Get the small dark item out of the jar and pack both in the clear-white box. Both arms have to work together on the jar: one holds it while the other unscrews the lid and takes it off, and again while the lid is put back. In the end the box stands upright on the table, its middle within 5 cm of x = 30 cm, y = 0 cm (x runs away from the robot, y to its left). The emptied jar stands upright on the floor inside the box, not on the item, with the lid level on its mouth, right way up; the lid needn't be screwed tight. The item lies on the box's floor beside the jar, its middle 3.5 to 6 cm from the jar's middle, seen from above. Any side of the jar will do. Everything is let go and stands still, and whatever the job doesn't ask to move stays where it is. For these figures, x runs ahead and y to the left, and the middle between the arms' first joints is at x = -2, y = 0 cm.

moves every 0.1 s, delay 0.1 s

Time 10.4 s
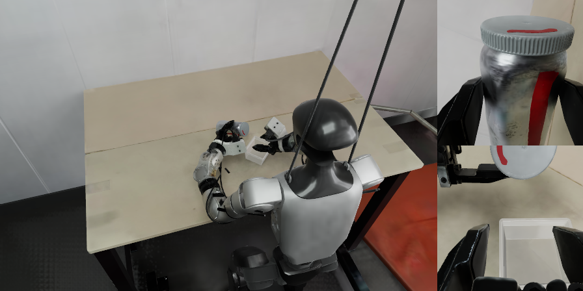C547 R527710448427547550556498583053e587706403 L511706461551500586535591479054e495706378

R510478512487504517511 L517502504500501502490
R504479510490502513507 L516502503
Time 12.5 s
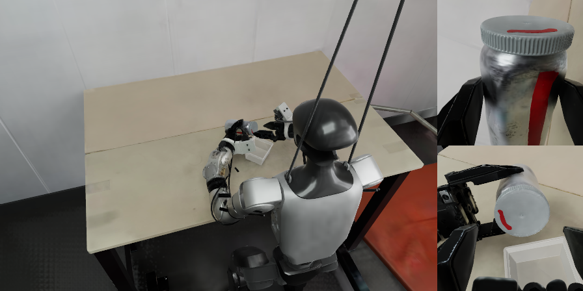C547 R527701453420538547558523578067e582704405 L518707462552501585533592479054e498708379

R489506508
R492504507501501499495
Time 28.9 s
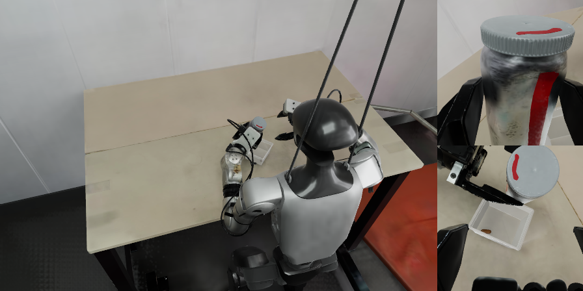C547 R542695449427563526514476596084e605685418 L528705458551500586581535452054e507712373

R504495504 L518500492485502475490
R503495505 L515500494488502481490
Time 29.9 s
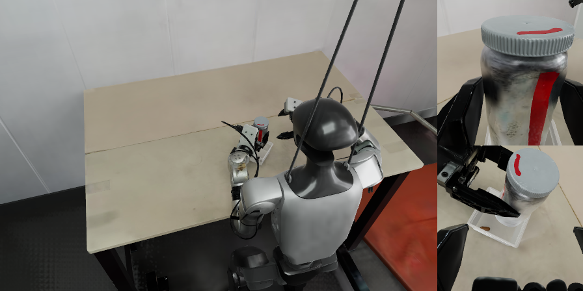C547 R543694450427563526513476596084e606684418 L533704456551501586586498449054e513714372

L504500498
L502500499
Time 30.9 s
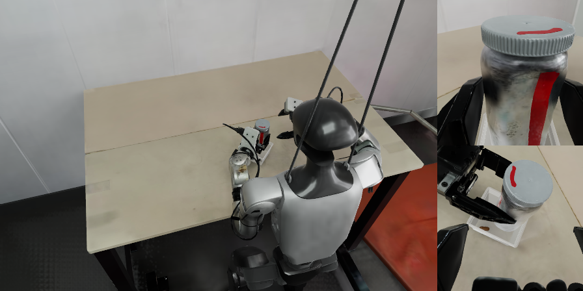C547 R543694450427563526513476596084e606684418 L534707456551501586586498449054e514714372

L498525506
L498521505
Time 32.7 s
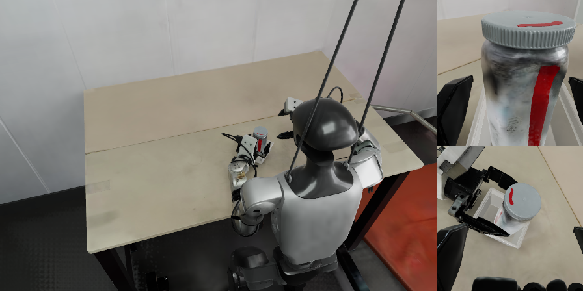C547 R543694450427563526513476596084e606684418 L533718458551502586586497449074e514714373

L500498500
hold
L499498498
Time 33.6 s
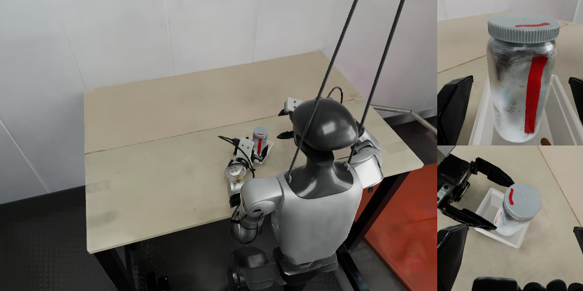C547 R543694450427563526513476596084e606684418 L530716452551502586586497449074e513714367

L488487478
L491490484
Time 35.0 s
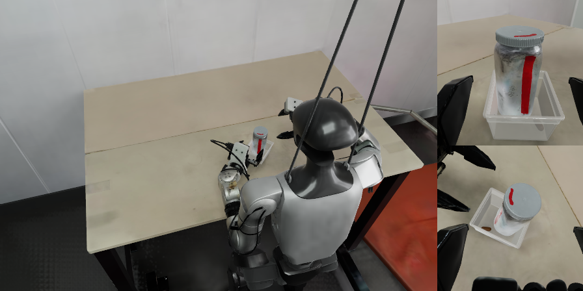C547 R543694450427563526513476596084e606684418 L525712444551501586586497449074e511714360

hold
hold
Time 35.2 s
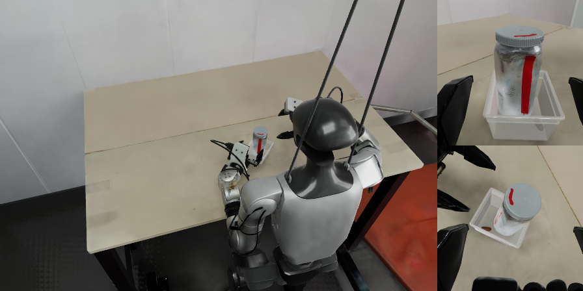C547 R543694450427563526513476596084e606684418 L525712444551501586586497449074e511714360

hold
hold
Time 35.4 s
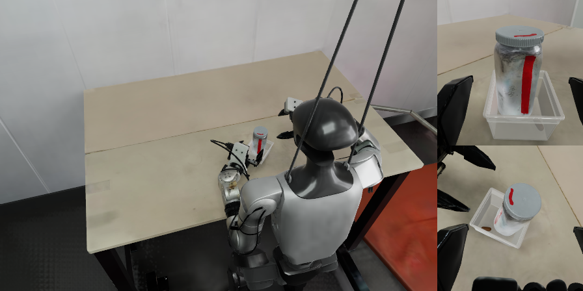C547 R543694450427563526513476596084e606684418 L525712444551501586586497449074e511714360

done
